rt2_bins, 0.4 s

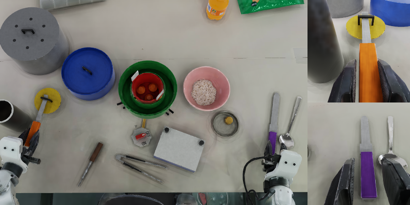R 270 -333 43, 92 -9 -37, -10 -100 0, 30. L 238 333 46, 91 -12 -39, -13 -99 0, 20. Camera 93 -16 923, 29 3 -96, 10 -99 0

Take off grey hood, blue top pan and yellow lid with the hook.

0 128 128 128 128 128 128 161 129 128 116 128 124 129 255
